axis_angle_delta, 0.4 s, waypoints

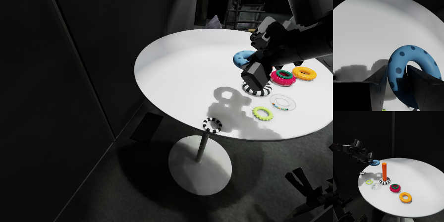R 549 143 171, 76 1 -65, 34 -86 38, 24. Camera 275 527 407, 63 -29 -72, -43 -90 -1

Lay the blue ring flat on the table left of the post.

position: -0.3 2.6 -11.1; rotation: -0.02 0.59 0.81 0.4; gripper: 1.3
